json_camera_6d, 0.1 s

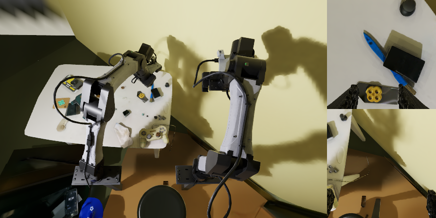R 202 -91 689, -6 3 100, 100 1 6, 94. L -81 -144 952, 15 23 96, 73 63 -27, 42. Camera 862, 3 -49 -87
{"right": {"position": [0.202, -0.091, 0.689], "rotation": [0.005, -1.000, 0.025, 0.998, 0.006, 0.058], "gripper": 0.094}, "left": {"position": [-0.081, -0.144, 0.952], "rotation": [0.662, -0.746, 0.071, 0.734, 0.625, -0.265], "gripper": 0.042}}

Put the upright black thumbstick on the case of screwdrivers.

{"right": {"position": [0.202, -0.091, 0.688], "rotation": [0.005, -1.000, 0.025, 0.998, 0.006, 0.058], "gripper": 0.094}, "left": {"position": [-0.039, -0.160, 0.963], "rotation": [0.624, -0.782, 0.003, 0.750, 0.597, -0.286], "gripper": 0.037}}
